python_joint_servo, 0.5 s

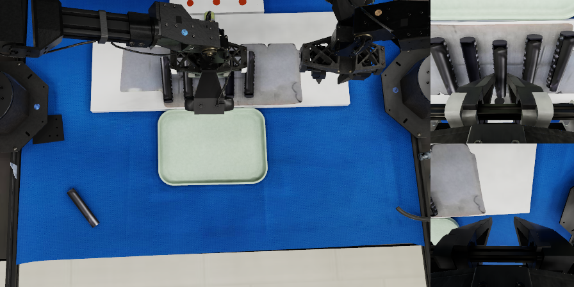R joints -8 -16 47 3 59 85, 22 -236 95, -4 0 -100, -8 -100 1, 36. L joints 5 28 0 6 63 94, 62 12 47, 10 1 -100, 1 100 1, 16. Camera -268 10 925, 19 -1 -98, -4 -100 0
right.servo_j([-0.135, -0.272, 0.813, 0.053, 1.036, 1.482])
right.gripper.move(0.036)
left.servo_j([0.089, 0.481, -0.001, 0.099, 1.092, 1.638])
left.gripper.move(0.016)

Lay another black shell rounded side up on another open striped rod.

left.servo_j([0.088, 0.481, -0.008, 0.099, 1.100, 1.642])
left.gripper.move(0.036)
